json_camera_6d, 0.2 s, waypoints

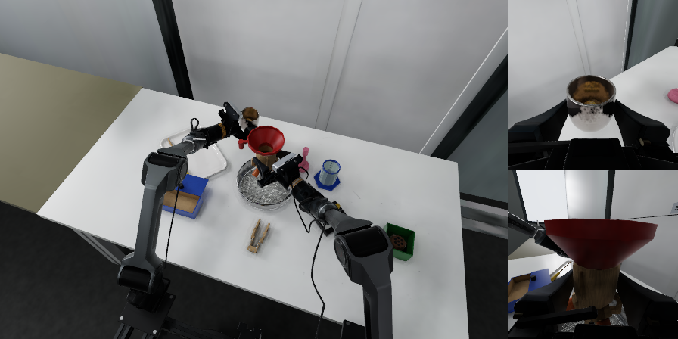R 38 -43 943, -60 -66 45, 80 -49 34, 64. L -26 -183 1141, 69 -35 63, 63 72 -29, 73. Camera 928, -1 -58 -82
{"right": {"position": [0.038, -0.043, 0.943], "rotation": [0.002, -0.569, -0.822, 0.800, -0.493, 0.343], "gripper": 0.064}, "left": {"position": [-0.026, -0.183, 1.141], "rotation": [0.356, -0.595, -0.721, 0.627, 0.724, -0.288], "gripper": 0.073}}

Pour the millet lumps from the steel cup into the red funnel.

{"right": {"position": [0.038, -0.043, 0.943], "rotation": [0.001, -0.569, -0.822, 0.800, -0.493, 0.342], "gripper": 0.052}, "left": {"position": [-0.022, -0.230, 1.087], "rotation": [0.448, -0.484, -0.752, 0.671, 0.738, -0.075], "gripper": 0.063}}
